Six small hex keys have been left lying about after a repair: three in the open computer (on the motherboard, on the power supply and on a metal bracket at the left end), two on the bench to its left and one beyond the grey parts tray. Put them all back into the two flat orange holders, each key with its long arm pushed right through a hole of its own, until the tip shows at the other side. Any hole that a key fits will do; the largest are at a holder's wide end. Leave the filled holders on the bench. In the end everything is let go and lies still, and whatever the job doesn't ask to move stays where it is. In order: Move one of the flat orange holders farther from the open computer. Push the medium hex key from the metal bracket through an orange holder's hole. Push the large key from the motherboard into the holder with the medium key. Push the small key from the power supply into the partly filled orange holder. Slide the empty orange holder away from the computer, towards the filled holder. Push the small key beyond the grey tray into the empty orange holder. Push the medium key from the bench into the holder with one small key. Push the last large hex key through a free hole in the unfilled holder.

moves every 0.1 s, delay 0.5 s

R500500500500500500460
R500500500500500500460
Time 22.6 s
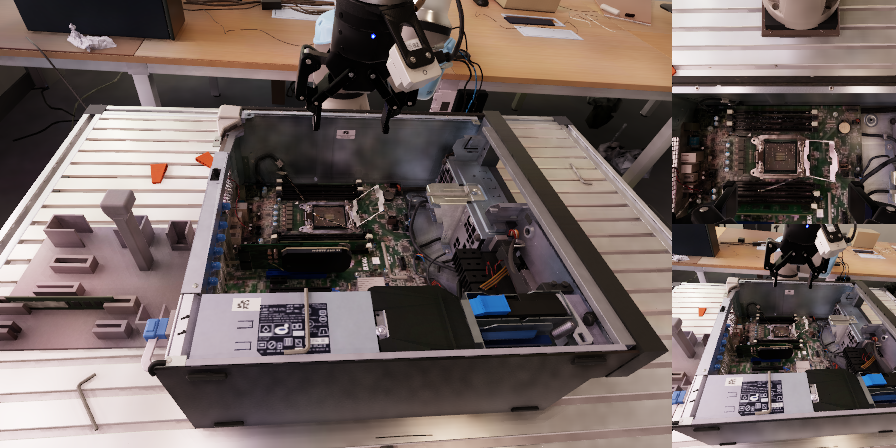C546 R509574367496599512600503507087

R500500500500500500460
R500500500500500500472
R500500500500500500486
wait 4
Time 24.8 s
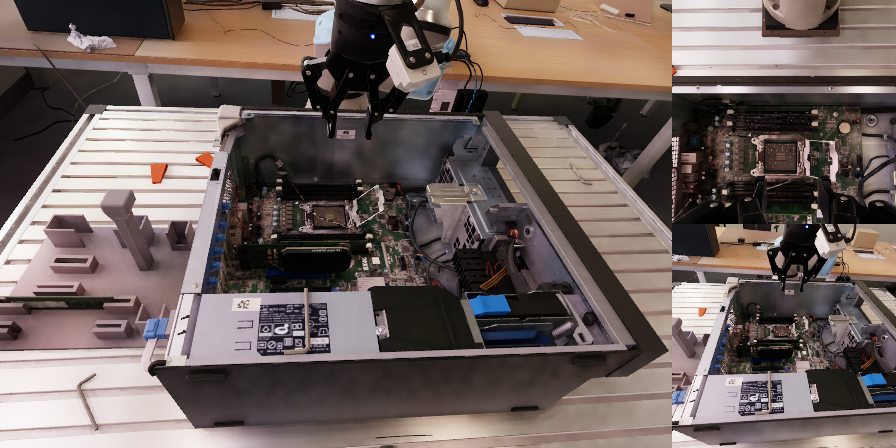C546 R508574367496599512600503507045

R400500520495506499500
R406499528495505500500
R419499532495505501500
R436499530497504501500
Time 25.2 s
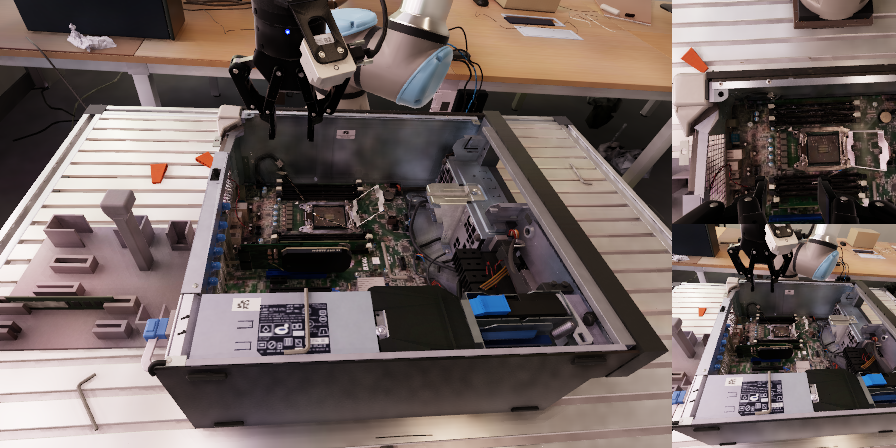C546 R485574364499600509600500501045

R460500521498503501500
R482499510
R495499502
hold
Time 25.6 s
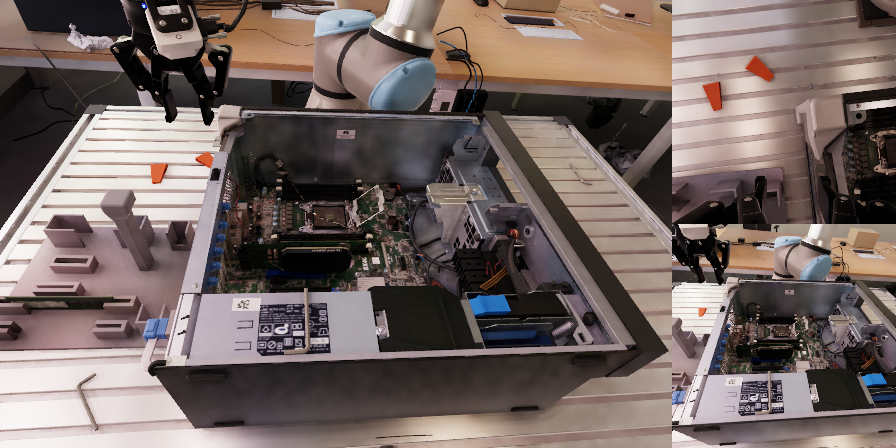C546 R450574372501600502600499494045

hold
hold
R495508501500498500500
R484528504500494500500
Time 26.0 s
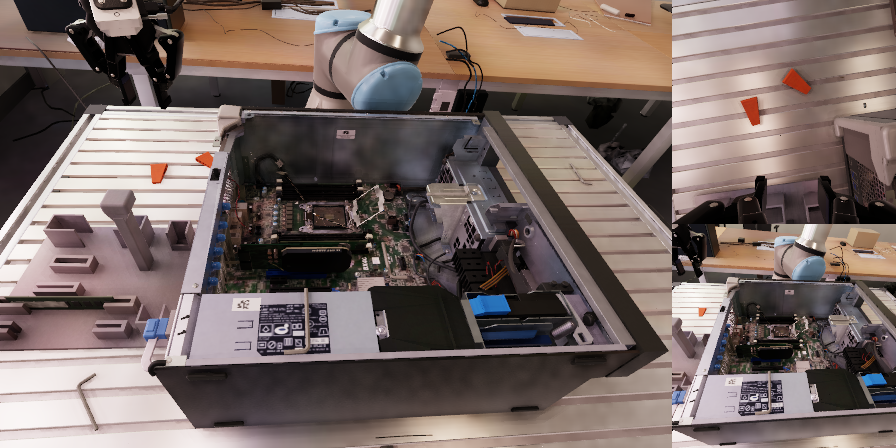C546 R437574379500600500600500491045

R471554511500489500500
R466573518500486500500
R470577523500485500500
R479569523500486500500
R488547518500490500500
R495523509500495500500
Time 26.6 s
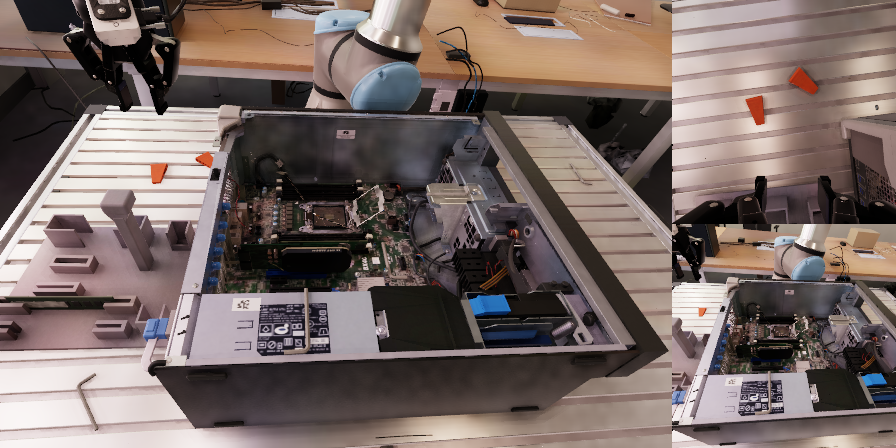C546 R433579379500600500600500496045

R499506503
hold
hold
hold
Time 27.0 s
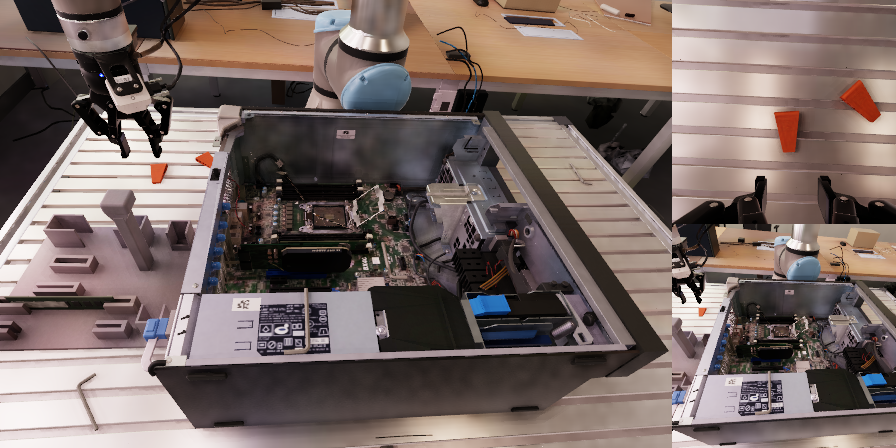C546 R424604387500600500599500513045

hold
R498511509
R496531527500499500500
R497539534501498499500
R500526524
R500508507
hold
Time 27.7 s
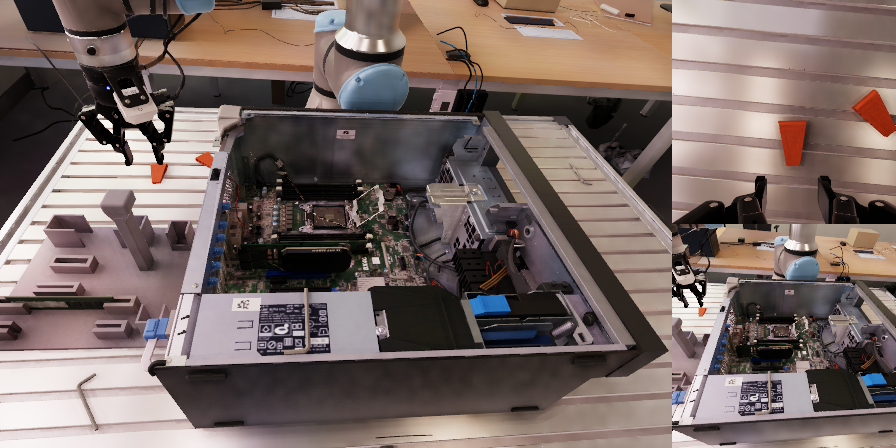C546 R423608388500600500599500516045

hold
hold
hold
R500501500
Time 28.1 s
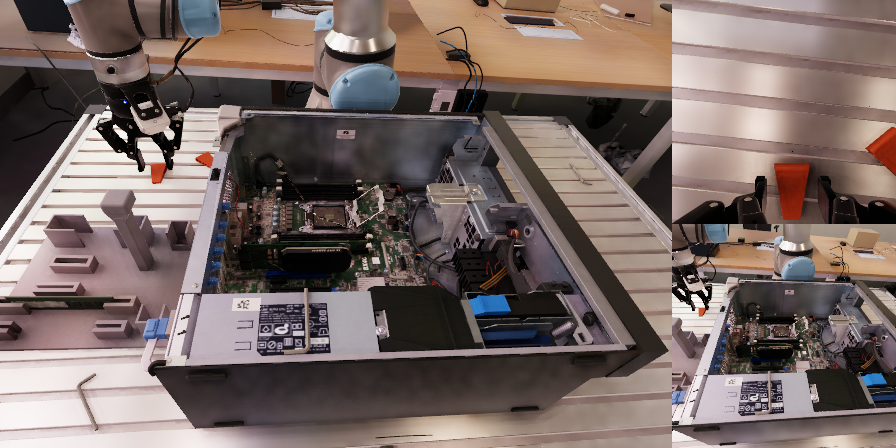C546 R422618397500600500598500518045

R500502500
R500502500
R501503500
R501503500
R501504500
R501504500
R501504500
R501503500
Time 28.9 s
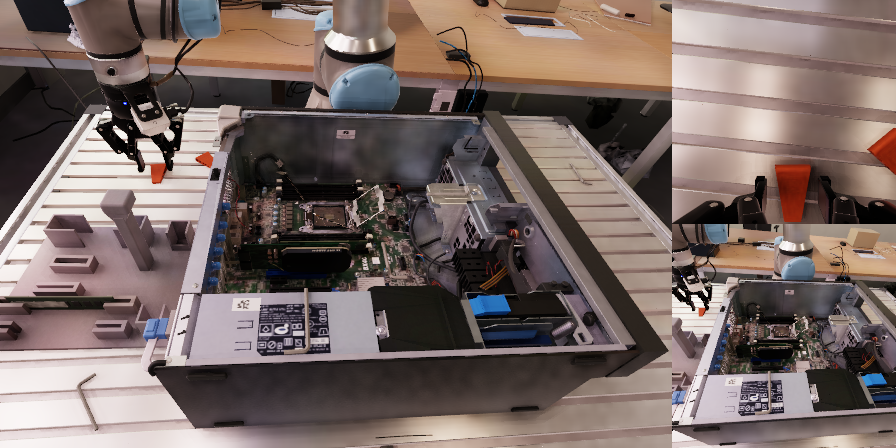C546 R422619397500600500598500518045

R501503500
R502503500
R502502500
hold
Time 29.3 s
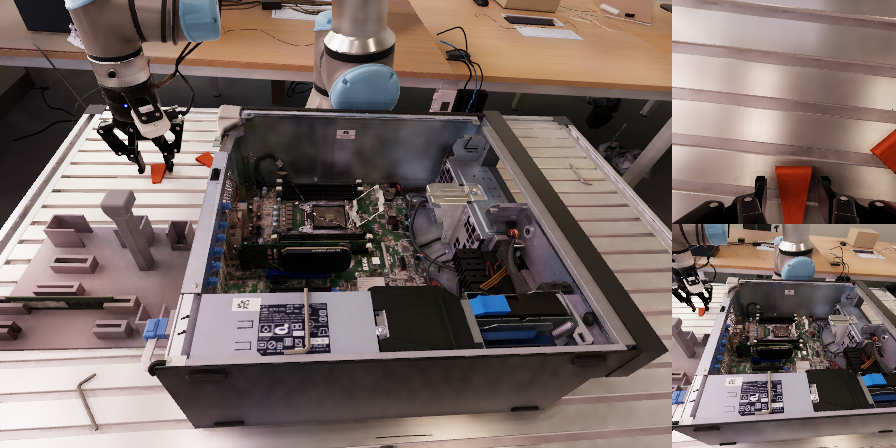C546 R422620397500600500598500518045

hold
hold
R501501500500500500460
R501501500500500500460
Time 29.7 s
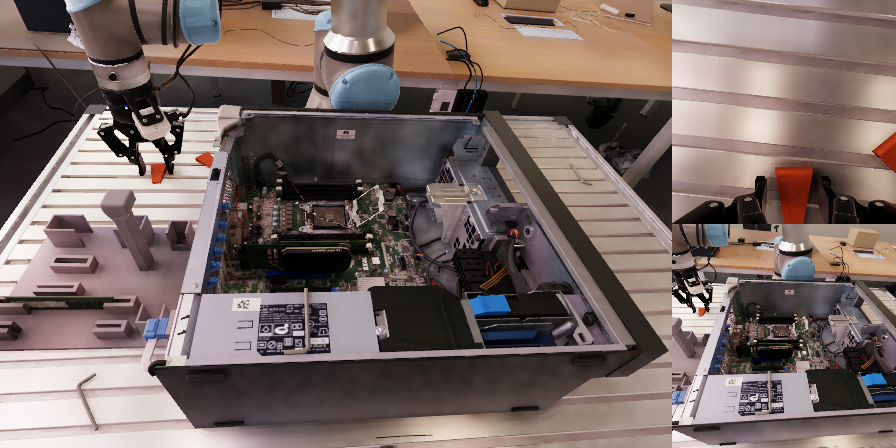C546 R422621397500600500598500518045

R500500500500500500460
R500500500500500500471
R500500500500500500474
R500500500500500500474
R500500500500500500474
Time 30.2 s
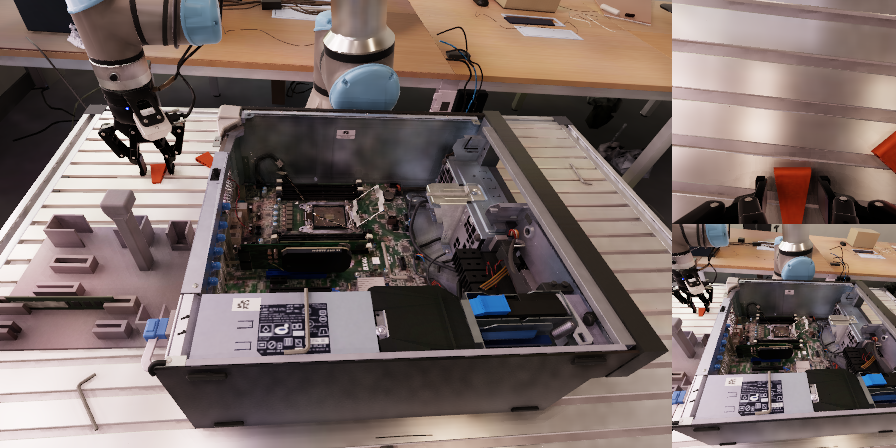C546 R422621397500600500598500518037

hold
hold
hold
hold
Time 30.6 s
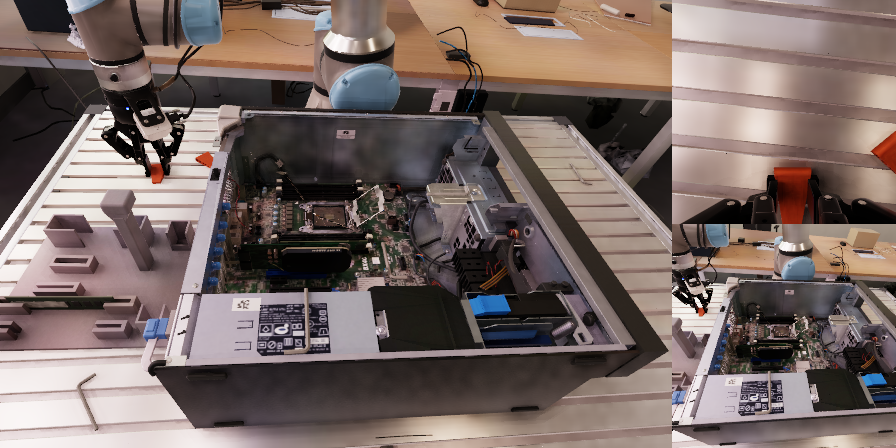C546 R422621397500600500598500518027

R500496500
R500492500
R491482506
R482476511
R483481510
R492491504
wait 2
R498499500500501500490
R497499501500504501490
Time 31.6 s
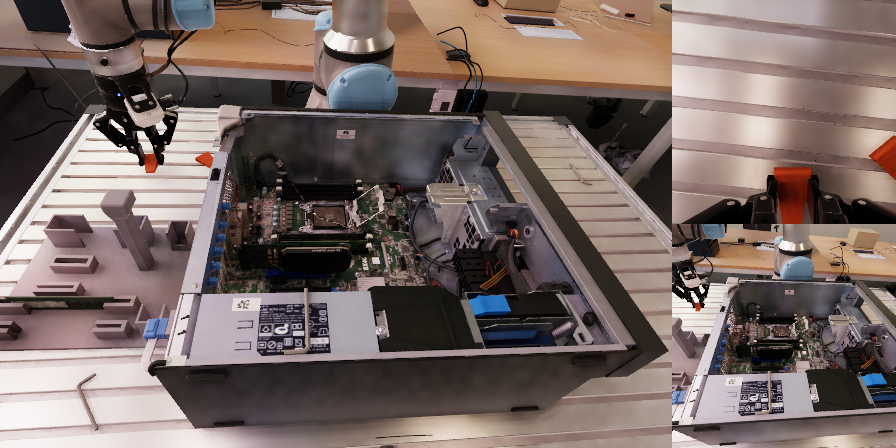C546 R419615399501600501598499518027

R495500502500508500490
R494502504500513500490
R492503505499517500490
R490503505499521500490
R488502506500524500490
R487503506500526500490
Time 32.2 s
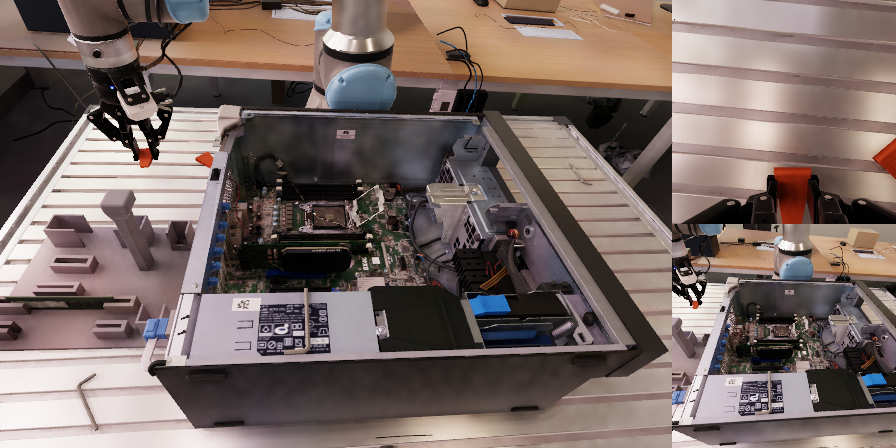C546 R417614400500600500599500515027

R487504508500529500490
R485504509500530500490
R484504509500532500490
R484504509500533500490
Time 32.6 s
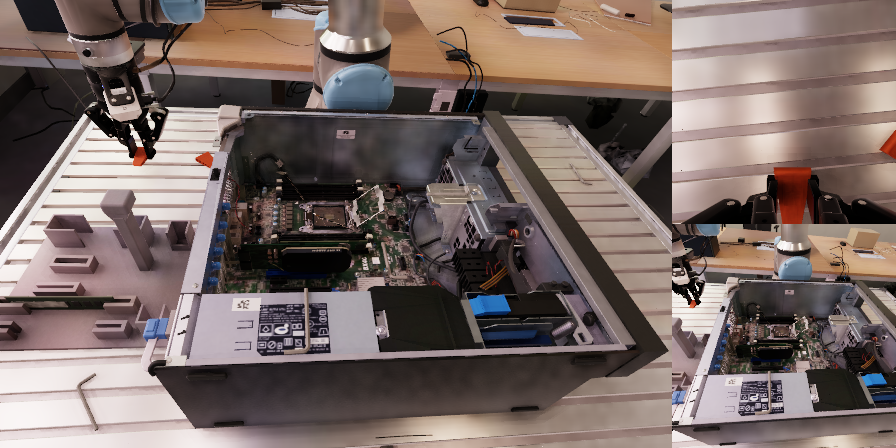C546 R415615402500600500600500493027

R485505510500534500490
R484505510500533500490
R485505510500532500490
R485505510500531500490
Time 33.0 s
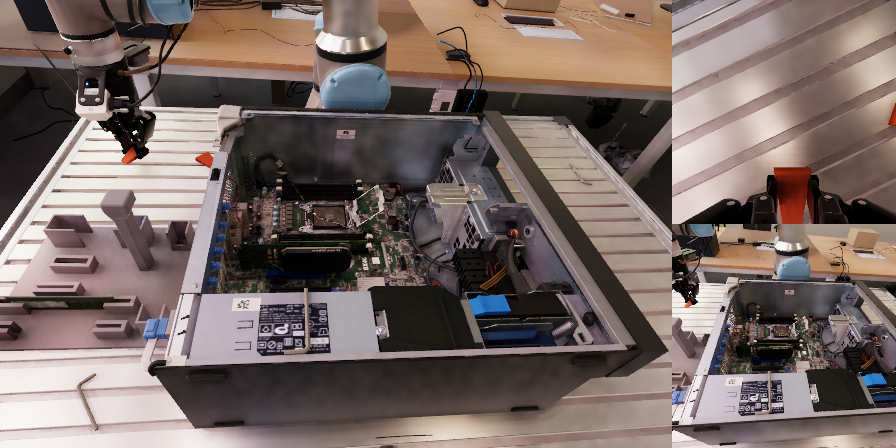C546 R410616404500600500591500459027

R486505510500531500490
R487505510500529500490
R488504509500526500490
R490504508500523500490
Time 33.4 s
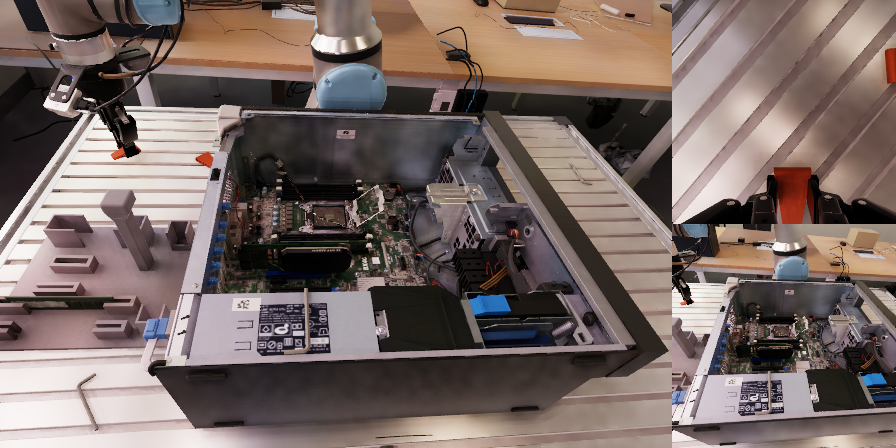C546 R404617408500600500567500425027

R491503507500520500490
R493503506499517500490
R494502504499512501490
R496502502500507500490
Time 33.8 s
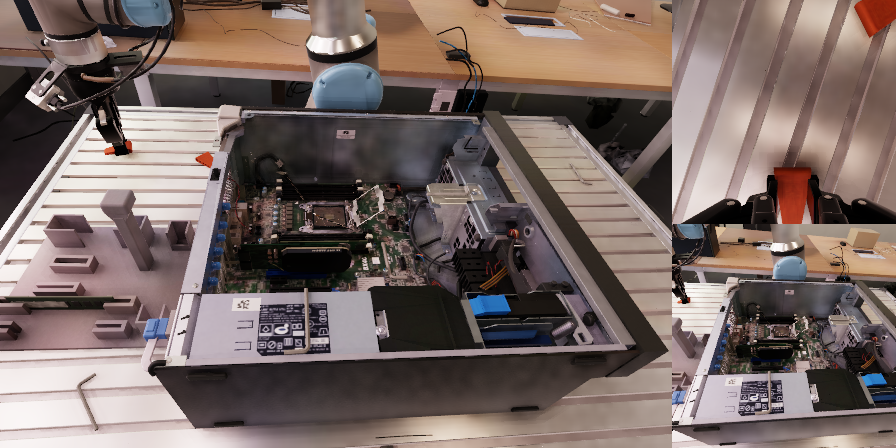C546 R399619412501600500531500405027

R498501501
hold
hold
hold
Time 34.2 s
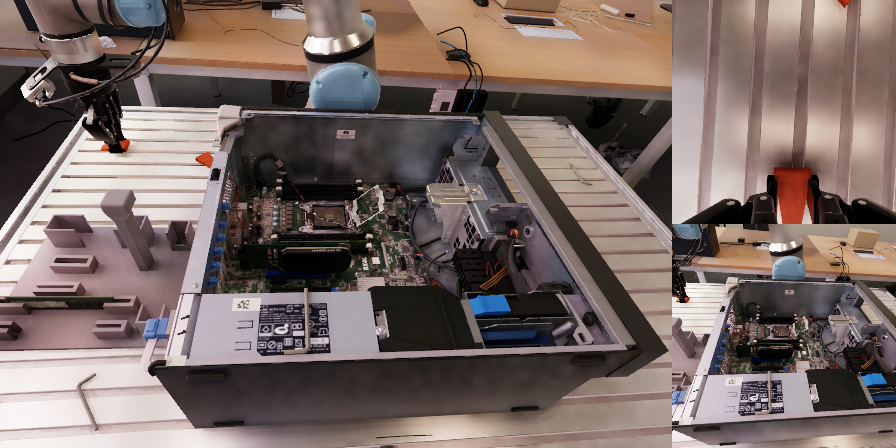C546 R397620414500600500511500401027

hold
R500501500500500500514
R500501500500500500509
R500500500500500500509
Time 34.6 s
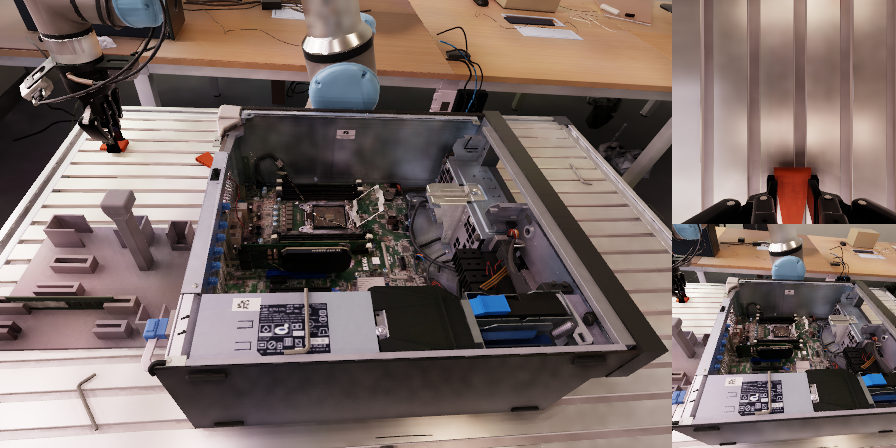C546 R396620415500600500507500400027

hold
hold
hold
hold
hold
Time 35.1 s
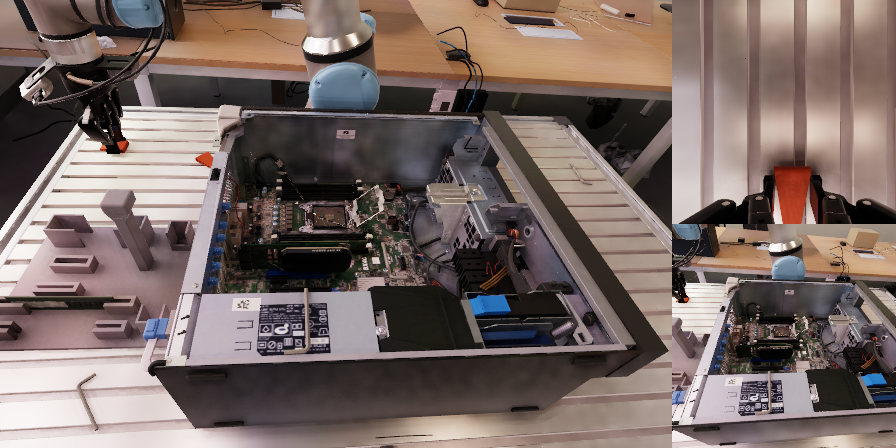C546 R396620415500600500507500400035

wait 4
R500486500
R500472500
R508460487500492501500
R517460474500485501500
R525460463500478501480
R525460464500479500480
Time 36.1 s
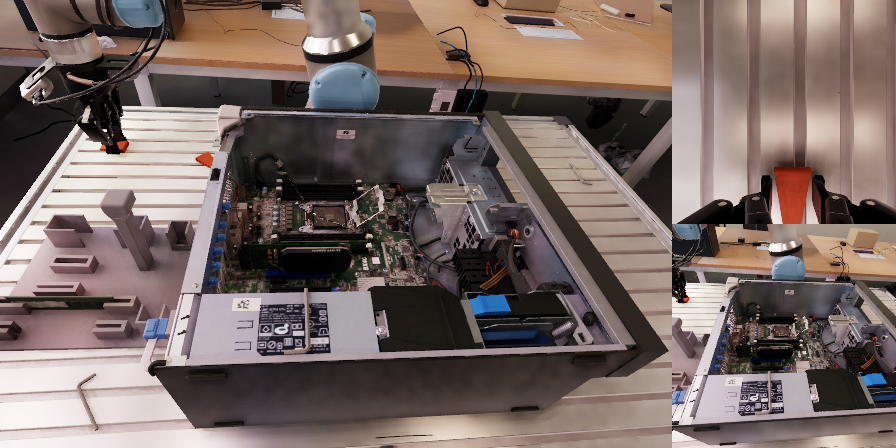C546 R396620415501600500507500400036

R524459464500478500480
R524459464500479500494
R524459464500478500500
R524459464500478500500
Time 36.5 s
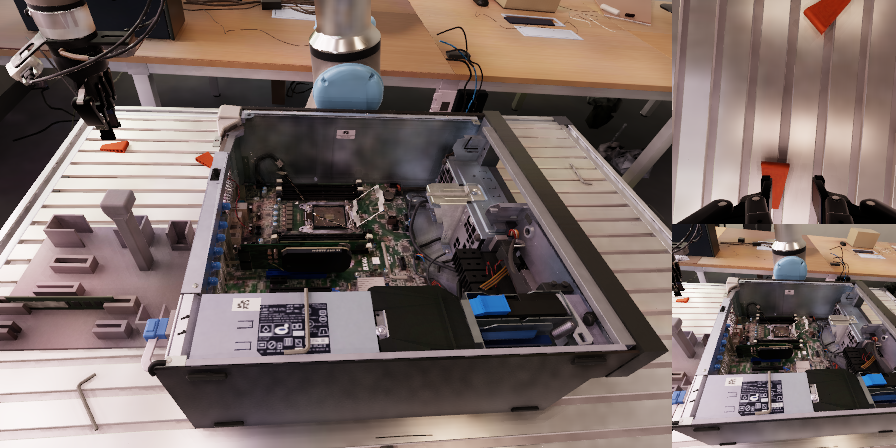C546 R400607409500600500518500402035

R524459464500478500500
R525460464499478500500
R524460464499479500500
R524459463499478500500
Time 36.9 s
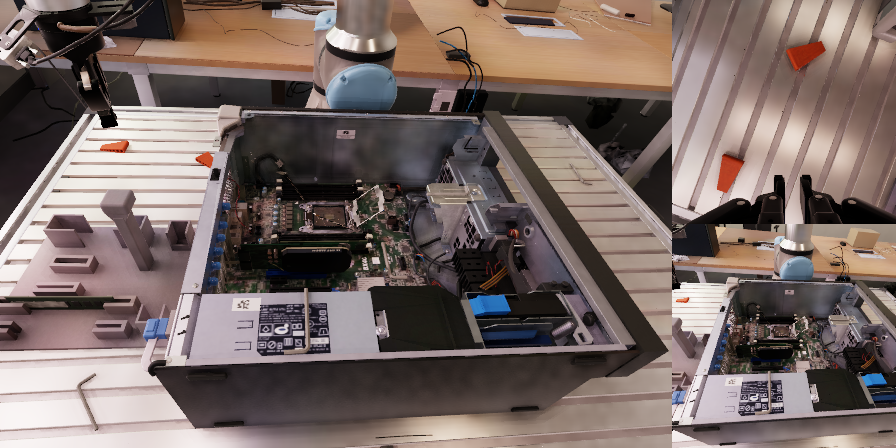C546 R409593396500600500544500410015

R515473476500486501500
R507488489500494501500
hold
hold
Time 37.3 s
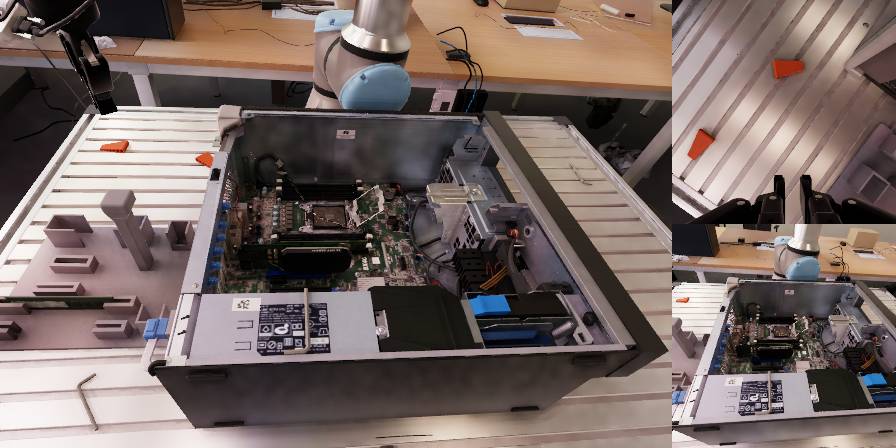C546 R418579383501600500567500425015

hold
hold
R503500497500498500500
R513500488500492500500
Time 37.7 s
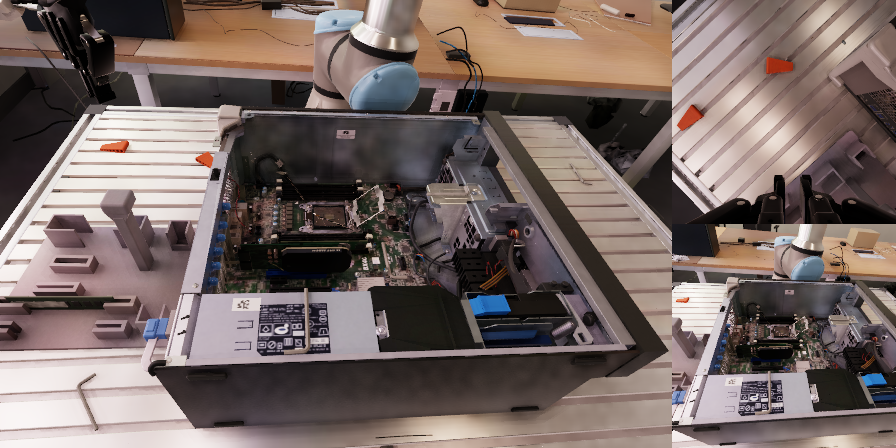C546 R423570376500600500577500437015

R528500475500484500500
R546500464500475500500
R562499456500468500500
R578499453500461500500
R591499454501456500500
R602500460501452500500
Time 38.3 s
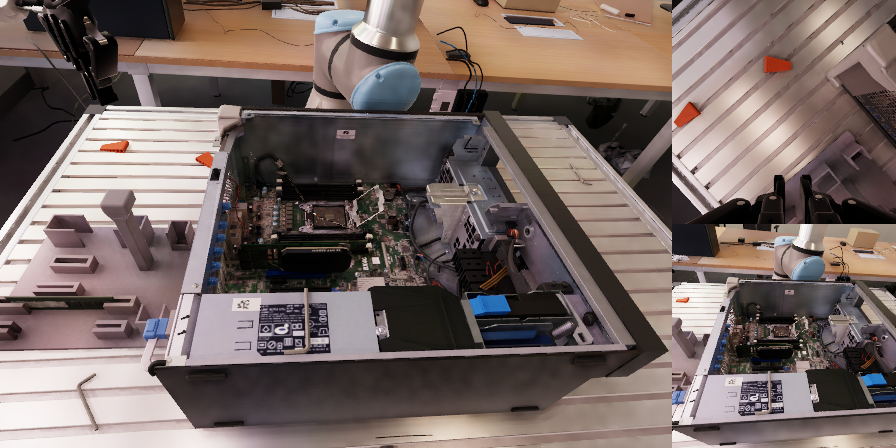C546 R426570373500600500581500441015

R610500468500449500500
R615500478500448500500
R617500489500447500500
R615500500500448500500
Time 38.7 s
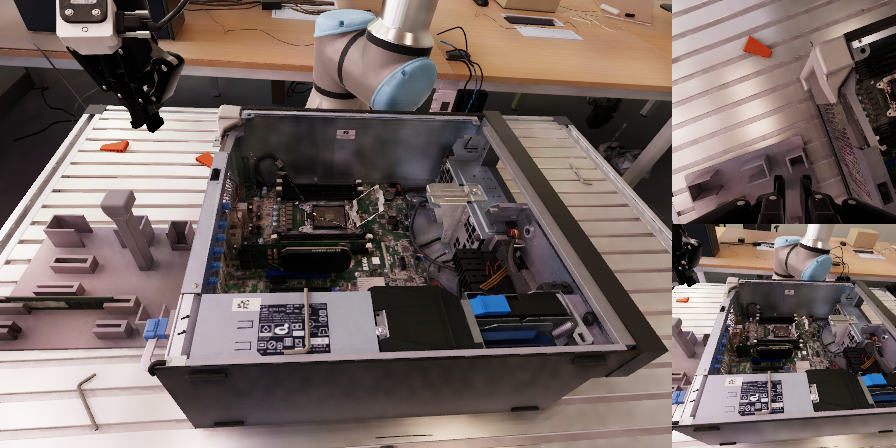C546 R449570357500600500598500478015

R609500512500450500500
R600500521500453500500
R589500527500457500500
R575501529500462500500
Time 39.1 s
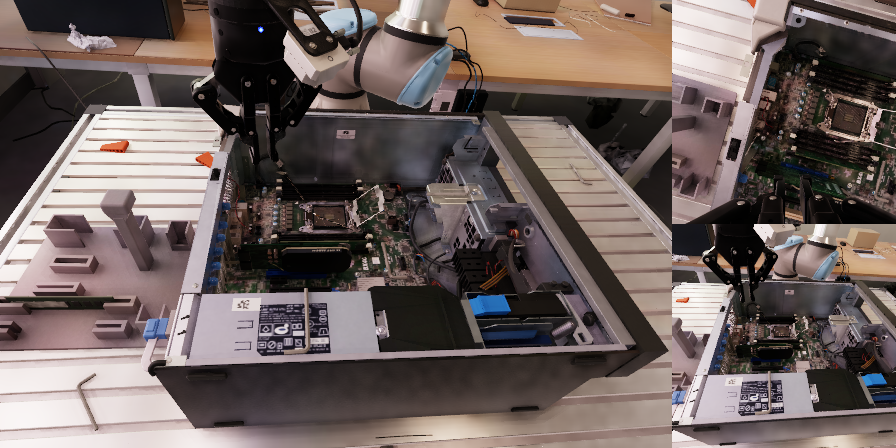C546 R488570346500600500592500540015

R560501527501469500500
R543501523501477500500
R526500515500486500500
R511499507500493500500
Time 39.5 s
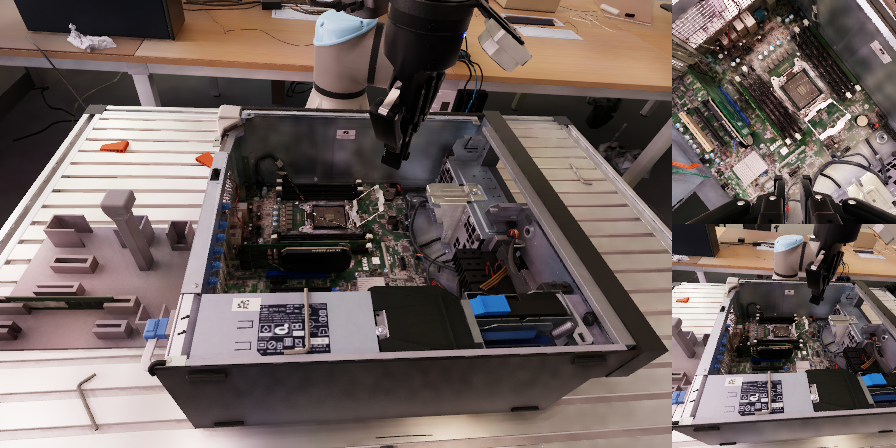C546 R530570351500600500545500589015

R503500501
hold
hold
hold
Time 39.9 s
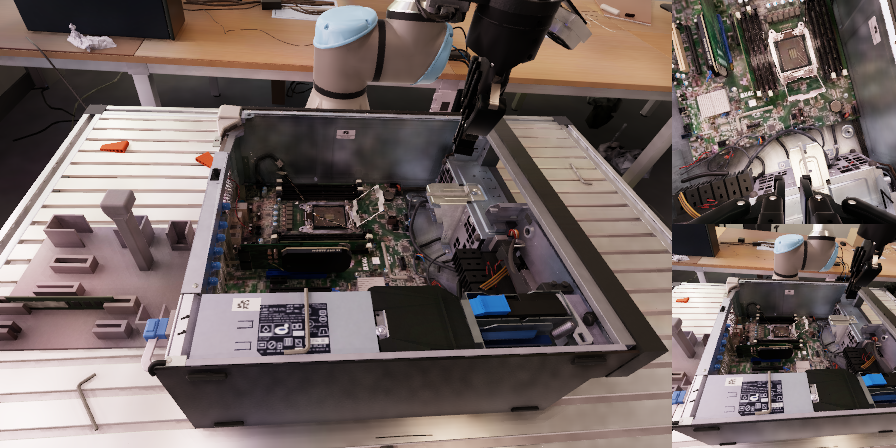C546 R547570359500600500517500599015

hold
R511511503500494500500
R531533513500482500500
R539544519500477500500
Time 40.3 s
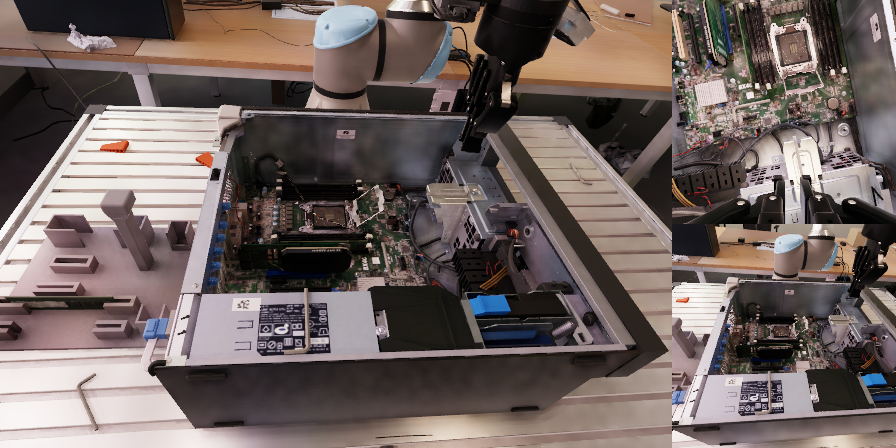C546 R549570360500600501513500599015

R526530515500485500500
R508510505500496500500
hold
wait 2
R494513500
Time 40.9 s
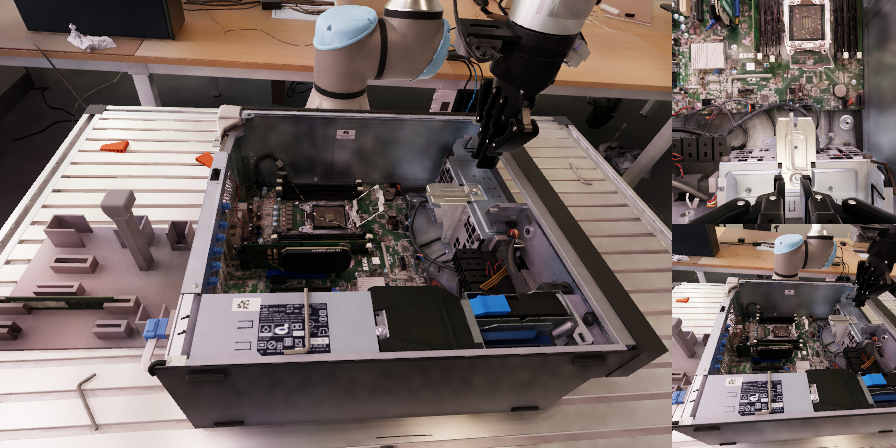C546 R558580364500600500494500600015

R484536499
R479546499
R486531500
R496510501
hold
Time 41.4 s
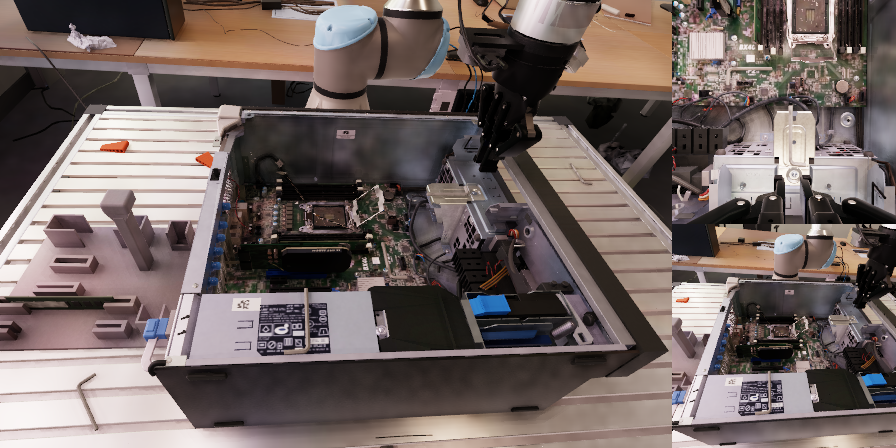C546 R559582364500600500492500600015

hold
hold
hold
R500501500
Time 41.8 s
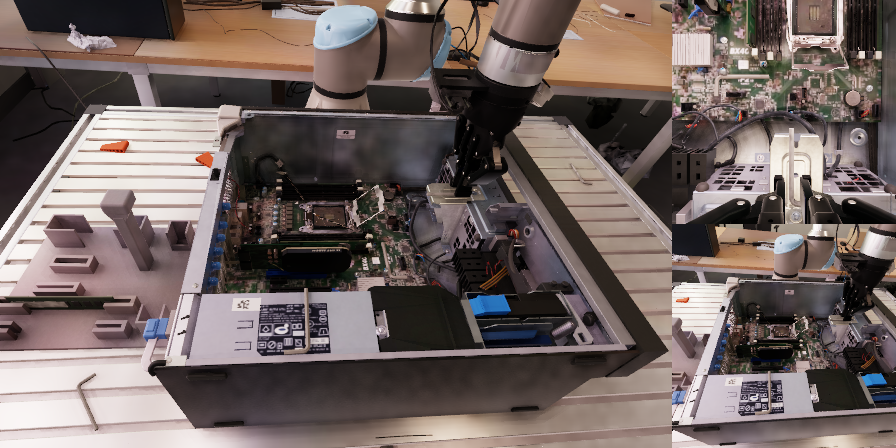C546 R554594364500600500492500600015

R500502500
R500503500
R500503500
R500503500
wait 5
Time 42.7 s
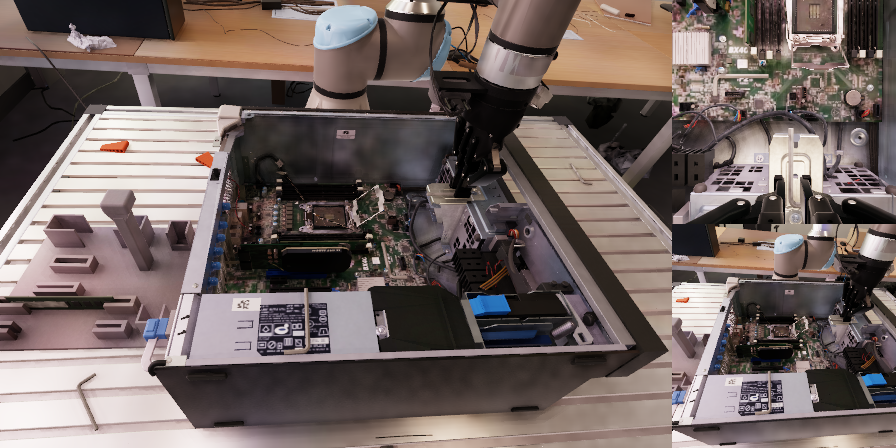C546 R554594364500600500492500600015

hold
R500501500
hold
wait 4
R500501500
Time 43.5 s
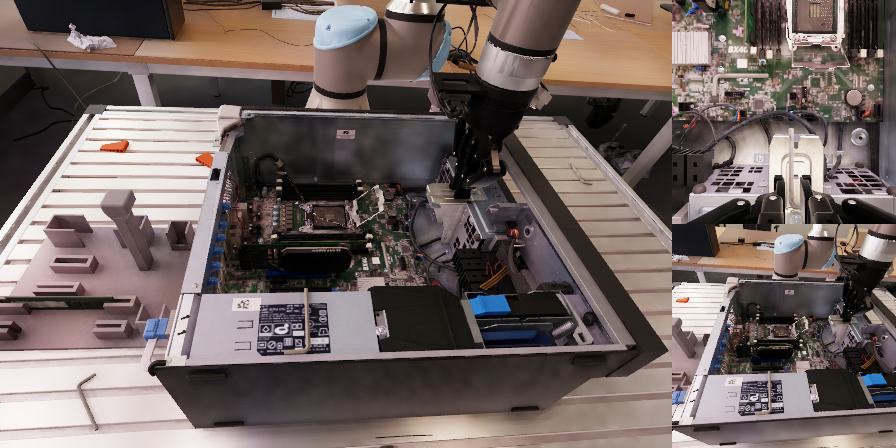C546 R554595364500600500492500600015

hold
hold
hold
hold
hold
R500501500
hold
hold
hold
hold
hold
R500501500
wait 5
R500501500
hold
hold
hold
hold
R500499500
R500498500
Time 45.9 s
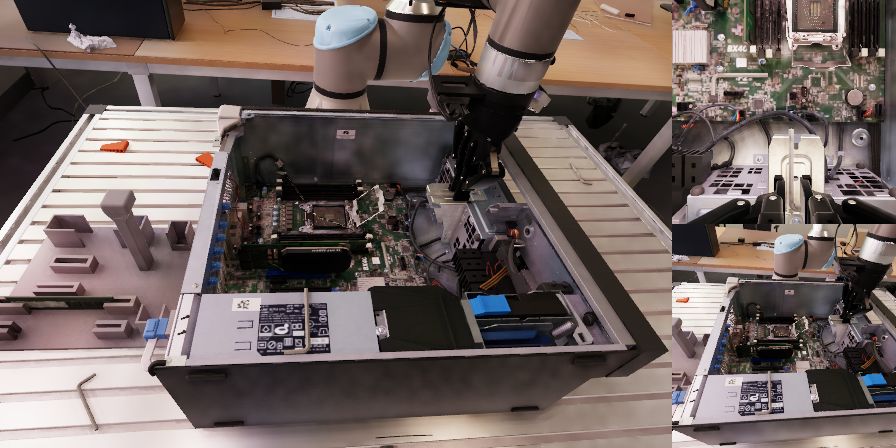C546 R554596364500600500492500600015

hold
R500500499
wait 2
R500499500500500500485
R500499500500500500485
R500499500500500500485
